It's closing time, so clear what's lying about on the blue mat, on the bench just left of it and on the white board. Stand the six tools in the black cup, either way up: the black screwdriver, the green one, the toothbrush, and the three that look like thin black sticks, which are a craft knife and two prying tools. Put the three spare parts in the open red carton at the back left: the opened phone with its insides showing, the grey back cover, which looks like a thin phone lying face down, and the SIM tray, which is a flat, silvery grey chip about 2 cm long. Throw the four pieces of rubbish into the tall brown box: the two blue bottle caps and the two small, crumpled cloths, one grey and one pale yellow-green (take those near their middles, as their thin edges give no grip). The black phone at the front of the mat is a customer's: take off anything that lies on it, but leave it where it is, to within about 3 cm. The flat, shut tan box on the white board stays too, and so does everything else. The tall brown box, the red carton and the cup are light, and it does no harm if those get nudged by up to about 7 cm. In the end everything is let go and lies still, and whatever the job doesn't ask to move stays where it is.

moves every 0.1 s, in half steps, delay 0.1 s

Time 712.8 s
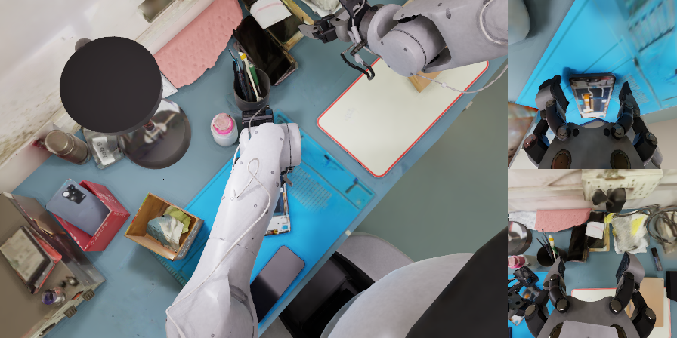C580 R533695363448564557573500568098e610590311 L509749290500600500600500510095e487660219

L501504501500502500460
L501500499499500499460
L501500499499500499460
L500500500500500500460
L500500500500500500460
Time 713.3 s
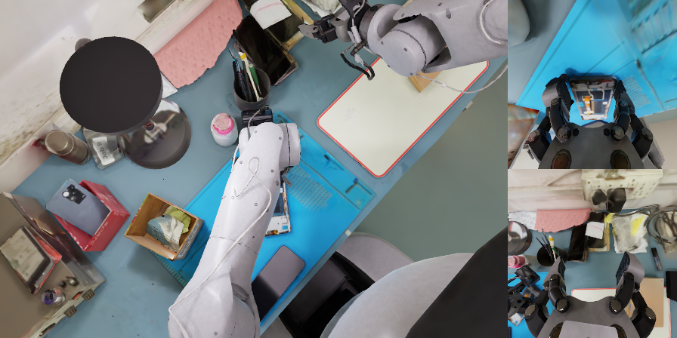C580 R533695363448564557573500568098e610590311 L509749291500600500600500509078e487660219

L500500500500500500460
L500490500
L500480500
L494442500510500501490
L490410502518498501490
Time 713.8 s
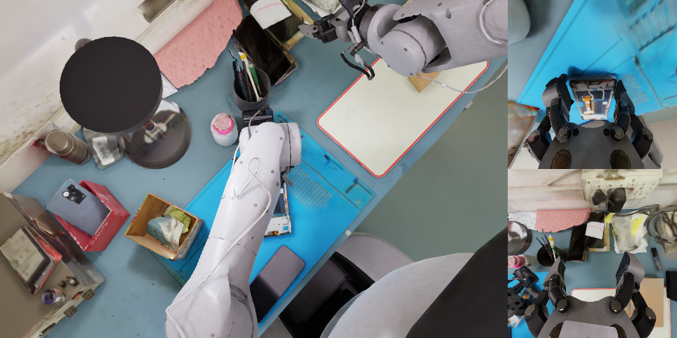C580 R533695363448564557573500568098e610590311 L509744290500600502600500510078e481658216

L470386493528500502490
L453378485533500504490e389460434
L433382477534498505490e391454422
L423388473534498505490
L415396470533496504490
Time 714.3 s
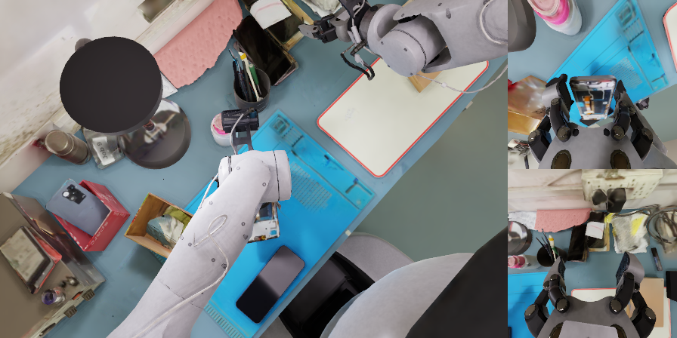C580 R533695363448564557573500568098e610590311 L497716285497596528599500512078e459652199

L408398472533496504490
L401404470534496505490
L398408470535496507490
L395418470537494505490
L392422471537494505490
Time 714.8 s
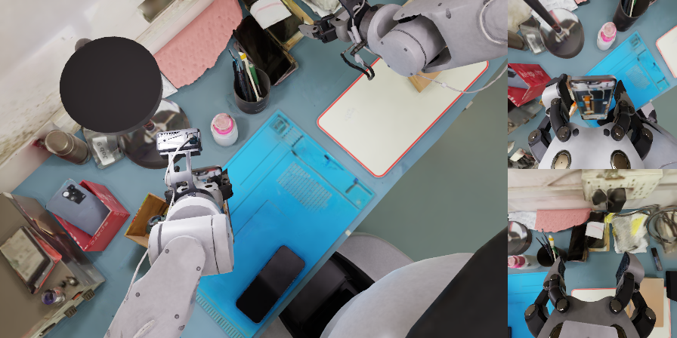C580 R533695363448564557573500568098e610590311 L469690278491580559599500515078e446644167

L385428469538492506490
L382430472541492509490
L379438472544492509490e521486387
L377444475544492509490e525486402
L370458476547492509490
